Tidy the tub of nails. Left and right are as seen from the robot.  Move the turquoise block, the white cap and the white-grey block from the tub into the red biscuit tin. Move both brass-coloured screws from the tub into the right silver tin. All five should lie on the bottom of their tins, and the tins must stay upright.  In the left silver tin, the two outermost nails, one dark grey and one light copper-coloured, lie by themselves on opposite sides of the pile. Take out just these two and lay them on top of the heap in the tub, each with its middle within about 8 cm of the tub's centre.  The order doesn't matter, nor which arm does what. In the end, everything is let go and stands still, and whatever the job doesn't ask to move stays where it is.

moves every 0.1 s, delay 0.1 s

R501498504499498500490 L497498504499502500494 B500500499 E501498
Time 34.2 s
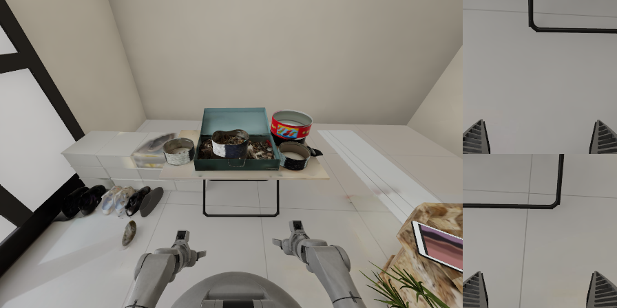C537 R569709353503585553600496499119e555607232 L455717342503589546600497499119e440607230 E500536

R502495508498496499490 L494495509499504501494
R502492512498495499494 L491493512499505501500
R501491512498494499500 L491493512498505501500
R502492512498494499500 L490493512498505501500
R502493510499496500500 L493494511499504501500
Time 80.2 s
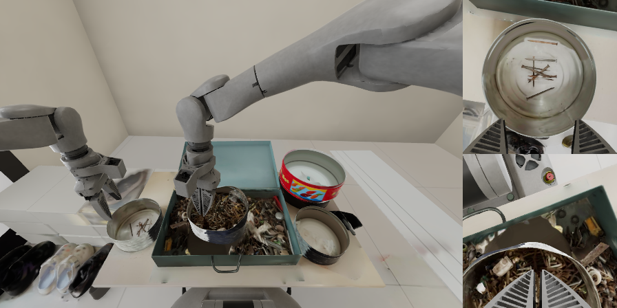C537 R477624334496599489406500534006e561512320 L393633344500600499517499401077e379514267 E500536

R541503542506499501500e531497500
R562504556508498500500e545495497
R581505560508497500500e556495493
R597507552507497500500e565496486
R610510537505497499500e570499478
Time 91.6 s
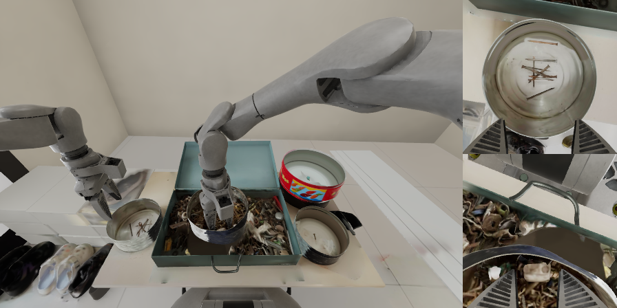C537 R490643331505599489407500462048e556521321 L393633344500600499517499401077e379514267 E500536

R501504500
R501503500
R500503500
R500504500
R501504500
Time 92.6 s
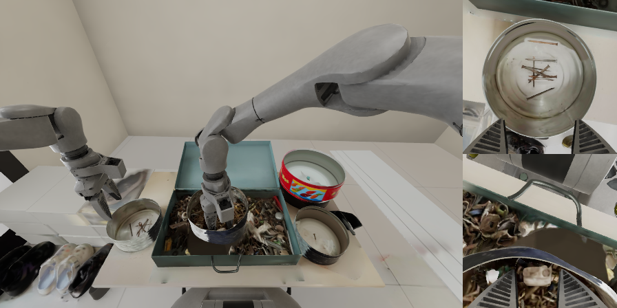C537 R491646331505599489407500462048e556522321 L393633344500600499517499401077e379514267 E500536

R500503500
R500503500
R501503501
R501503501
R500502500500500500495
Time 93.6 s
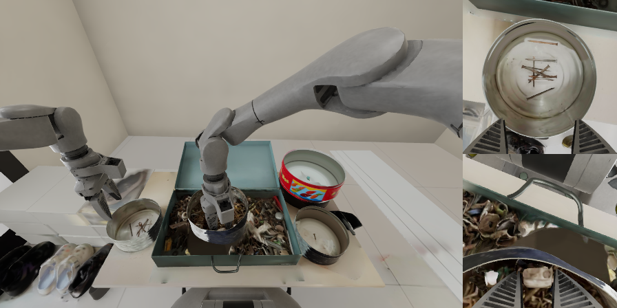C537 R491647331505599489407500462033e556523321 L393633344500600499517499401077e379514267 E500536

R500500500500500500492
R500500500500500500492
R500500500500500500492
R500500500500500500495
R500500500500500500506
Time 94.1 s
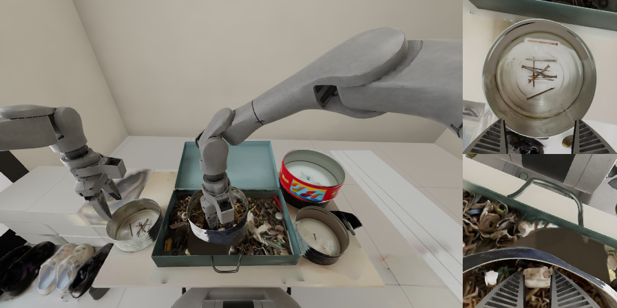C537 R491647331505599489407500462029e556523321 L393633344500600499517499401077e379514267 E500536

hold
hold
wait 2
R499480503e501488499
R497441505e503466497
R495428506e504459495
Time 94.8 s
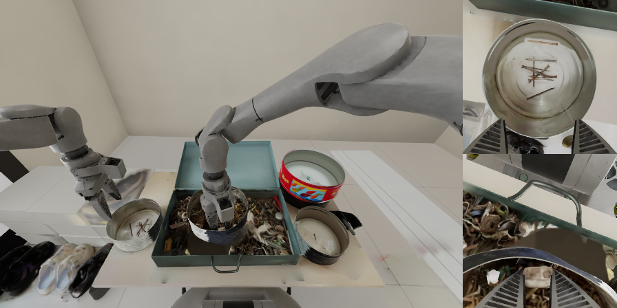C537 R490638330505599488407500463029e556520321 L393633344500600499517499401077e379514267 E500536

R498456507e503475496
R501486504
R500497500
R500498499
R500498499
R499498499
R499498499
R499498499
R500498499
R500498499
R499498500
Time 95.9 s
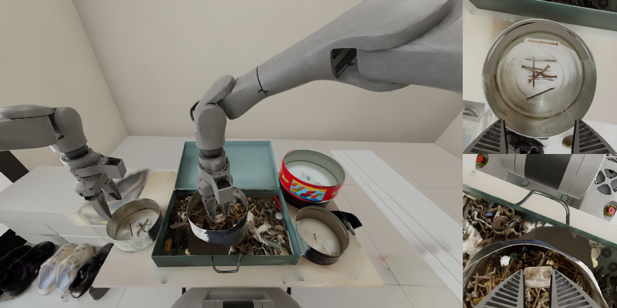C537 R490628332505599489407500463029e559512320 L393633344500600499517499401077e379514267 E500536

R499497500
R499497500
R499498499
R499498499
R504496511501503501500e506500500
R520491540503512502500e521500501
R547485578505524503500e541501500
R581481606507535504500e558504496
R612480610508541504500e569507490
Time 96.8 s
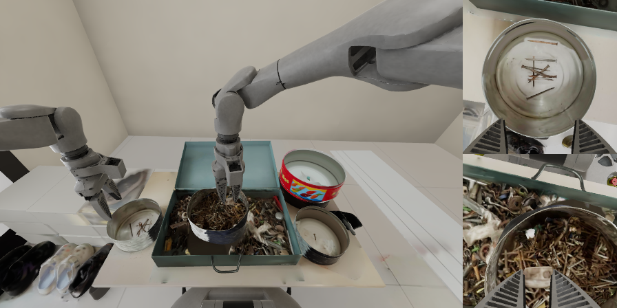C537 R506623358498600495400498490029e570513319 L393633344500600499517499401077e379514267 E500536

R578488565505526502500e545505491
R592491553504527502500e545507487
R625492553504535503500e555511479
R598495536503526502500e541509483
R588498519502522501500e534509483
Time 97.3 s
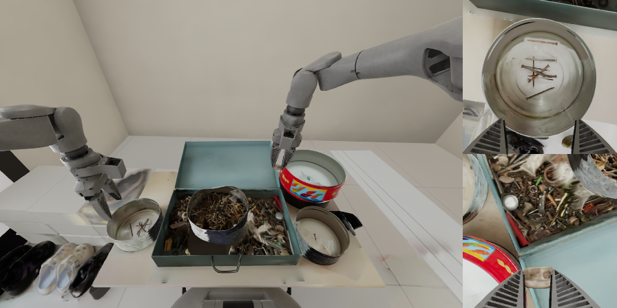C537 R557618388495600506409493542029e595516312 L394633344500600499517499401077e379514268 E500536

R593500512502523501500e533510481
R583502506501520500500e528509483
R536501501500509500500e512504492
R508500499
hold
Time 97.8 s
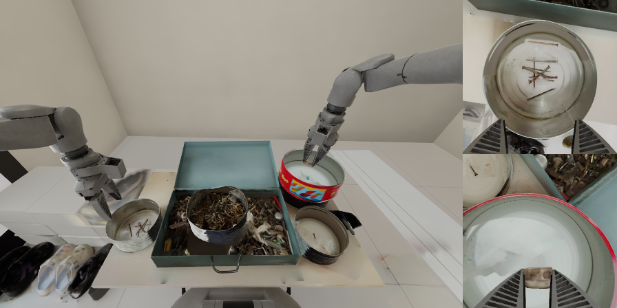C537 R583618392496600509421492560029e604520307 L393633344500600499517499401077e379514267 E500536

hold
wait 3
R501526502e497513503
R501576502e491538508
R500593497e490546508
R499558492e494529504
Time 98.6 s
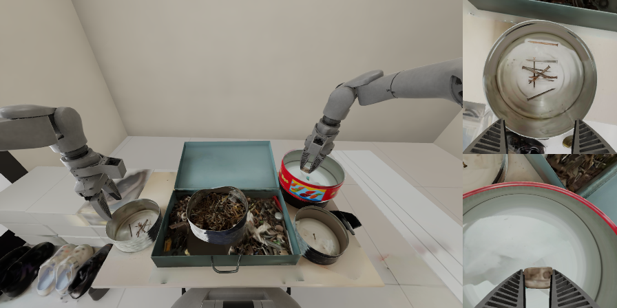C537 R583639393496600509421491561029e603526309 L393633344500600499517499401077e379514267 E500536

R499519496
R500502501
hold
R499500502
R499500502
R499500502
R499500502
R499500502
R499500502
R499500501
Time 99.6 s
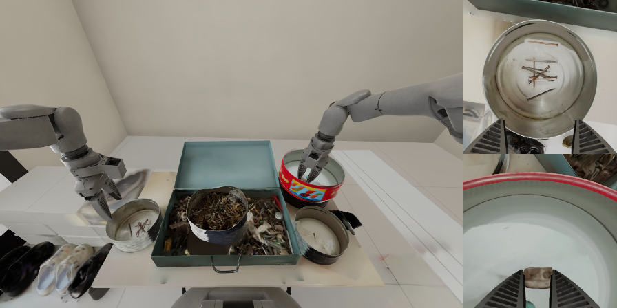C537 R584644391497600508421493561029e602532309 L393633344500600499517499401077e379514267 E500536

R498500501
R498500501
R498500501
R498500501
R499499501501500501518
R499499501501500501518
R500499502500500500513
R500499502
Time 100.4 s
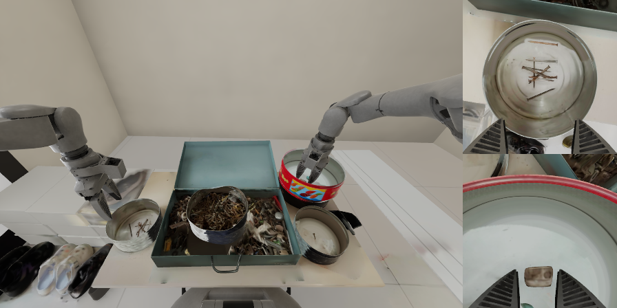C537 R584644391496600508421492561045e602531309 L393633344500600499517499401077e379514267 E500536

hold
R497500499
R498500499
R498500499
R498500499
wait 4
R499473502e503486498
R499424502e509461494
R500408503e511454490
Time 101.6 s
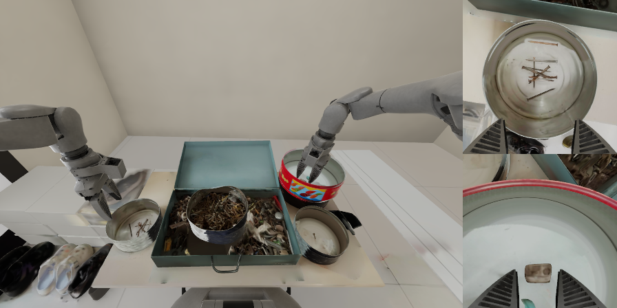C537 R583638390496600507421493561045e602529309 L393633344500600499517499401077e379514267 E500536

R502442504e507471493
R502480503
R501497501
hold
R502500500
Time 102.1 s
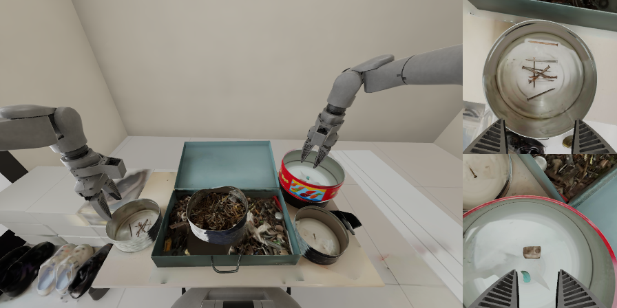C537 R583619392496600508421492561045e603518308 L393633344500600499517499401077e379514267 E500536

R502500500
R502500500
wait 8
R486499500501496500500e496497502
R449499500501485499500e484491510
R403499495502472498500e466484520
R367502477501461497500e450479524
R354506453500454497500e439476523
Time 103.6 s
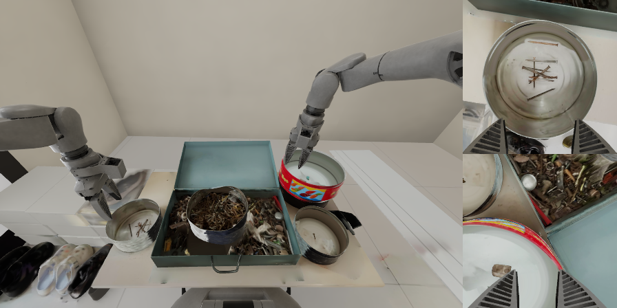C537 R551620387496600508405494532045e593514312 L393633344500600499517499401077e379514267 E500536

R365514430498453496500e435477518
R391519416496456495500e438481512
R424519421496465495500e448486506
R458513446497478497500e466491502
R483505477499490499500e485495500
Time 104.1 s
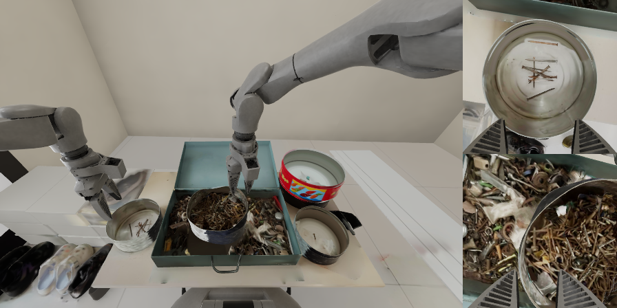C537 R505628353500600500405500469045e570506318 L393633344500600499517499401077e379514267 E500536

R495500496501497500500
hold
R498499502
R498499503
R499499503
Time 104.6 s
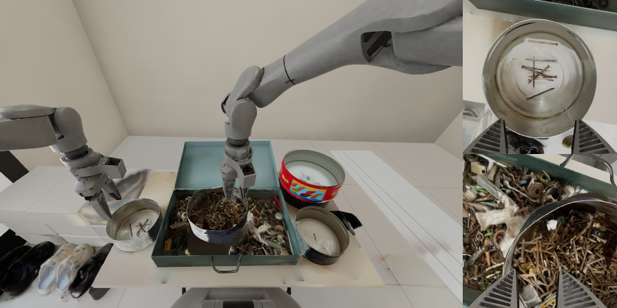C537 R504628352500600500406500467045e567505318 L393633344500600499517499401077e379514267 E500536

R499499502
R498499502
R498500502
R498500503
R498500503
R499500502
R499500502
R498500502
R498500502
R499500502
hold
hold
R498500501500500500476
R498500501500500500476
R499500500500500500489
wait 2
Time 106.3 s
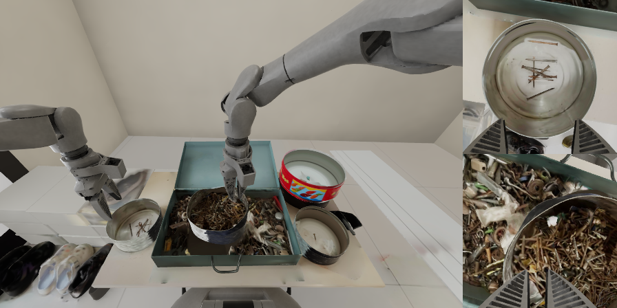C537 R504627353500600501406500467020e566506318 L393633344500600499517499401077e379514267 E500536

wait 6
R500517502500498500500e498512503
R500550503500495500500e493534508
R499560500500495500500e492540508
R499537496e495524504
R498511498
